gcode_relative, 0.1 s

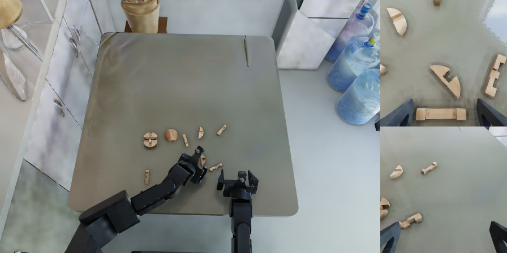R 439 -224 67, 93 1 -36, 0 -100 -3, 99. L 483 -77 28, 54 -38 -75, -58 -82 0, 69. Camera 78 -49 1154, 45 0 -89, 3 -100 1

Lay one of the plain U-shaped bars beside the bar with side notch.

T2 G91 G1 X-0.2 Y0.6 Z-0.5 A0.0 B0.0 C0.0 S69.2
